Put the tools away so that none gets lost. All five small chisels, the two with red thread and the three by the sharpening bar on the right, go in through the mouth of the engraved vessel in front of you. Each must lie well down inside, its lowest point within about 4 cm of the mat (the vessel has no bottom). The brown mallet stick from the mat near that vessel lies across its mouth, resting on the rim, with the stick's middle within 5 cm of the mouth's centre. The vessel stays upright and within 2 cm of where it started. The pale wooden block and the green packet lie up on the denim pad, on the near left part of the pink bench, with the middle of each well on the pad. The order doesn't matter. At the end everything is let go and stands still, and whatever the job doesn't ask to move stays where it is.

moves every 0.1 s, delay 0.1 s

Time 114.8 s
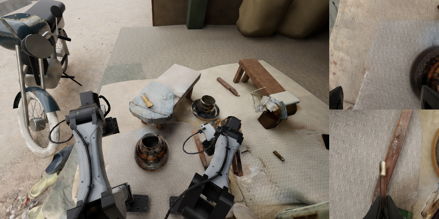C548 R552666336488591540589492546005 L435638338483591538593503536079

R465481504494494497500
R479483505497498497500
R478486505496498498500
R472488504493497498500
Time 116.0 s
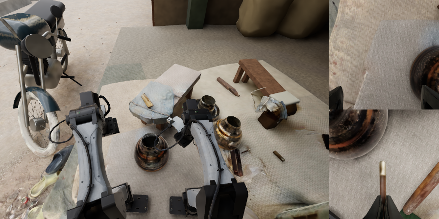C548 R519654337486597519571496570005 L435638338483591538593503536079

R462488506495495496500
R474491505496498497500
R473493506497498496500
R469493505496497495500
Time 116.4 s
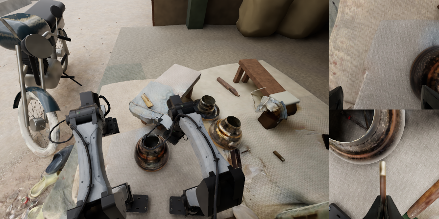C548 R509651337487598515565498576005 L435638338483591538593503536079

R471495506496497496500
R469498507496496495500
R466500506496495494500
R473501506497496496500
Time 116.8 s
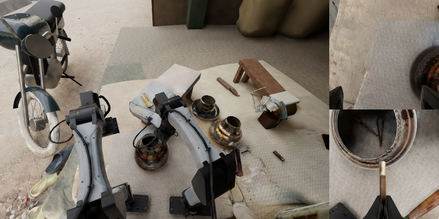C548 R498650337489599509559499581005 L435638338483591538593503536079

R478510509496498494500
R479517511495498492500
R477525513493498489500
R480529513492500487500
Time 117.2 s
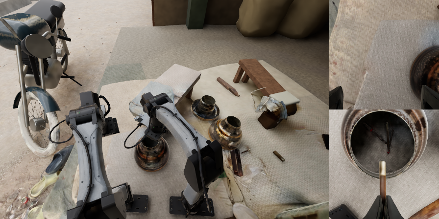C548 R490653339494600504554500584005 L435638338483591538593503536079

R483528515493502487500
R484527515495502487500
R489529511497502491500
R495529506499502494500
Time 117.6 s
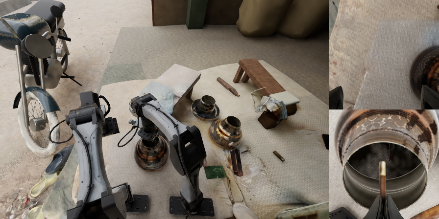C548 R483664343507600494553501585005 L435638338483591538593503536079

R499527502500501496500
R502527498499501496500
R502520498498501496500
R501516498499501496500
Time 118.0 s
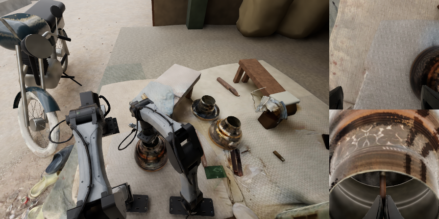C548 R483670343507600495554500584005 L435638338483591538593503536079

R500515500
R501516499
R501515499
R501515499
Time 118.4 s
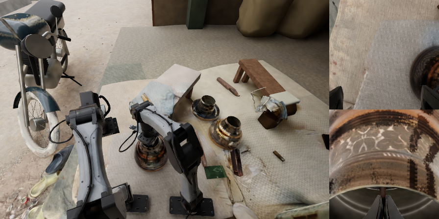C548 R483673343508600495554500584005 L435638338483591538593503536079

R501515500
R501513499
R502509500499501498500
R502507501
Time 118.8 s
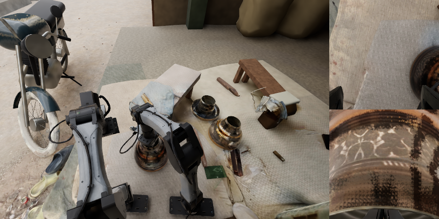C548 R483675343508600495554500584005 L435638338483591538593503536079

R502506501499501499514
R501506501499501499507
R501506500
R501505500
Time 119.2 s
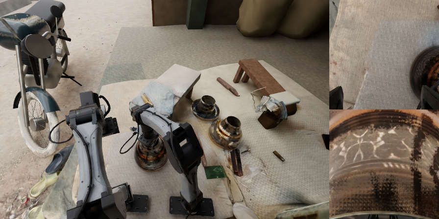C548 R483676343508600495554500584014 L435638338483591538593503536079

R501505500
R501505500
R501505500
R501505500
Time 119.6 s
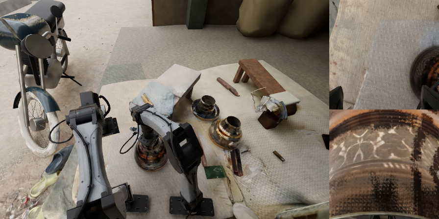C548 R483676343508600495554500584013 L435638338483591538593503536079

R500505500
R500505500
R501505500
R501505500
R501504500
R500504500
R500504500
R500504501
R501504501
R501504501
R500504500
R500504500
R500504500
R500504501
R500504501
R500504500
R500504500
R500504500
R501504501
R501504501
R500504500
R500504500
R500504500
R500504500
R499486503502500503500
R498468505504501506500
R496454507506500508500
R494444509508500510500
R503448509510507508500
R513455508511513505500
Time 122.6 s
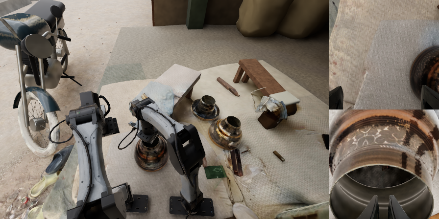C548 R483664345502600500555499583013 L435638338483591538593503536079

R528470505510519502500
R537479504510522501500
R546486502510523499505
R548490503510522499505
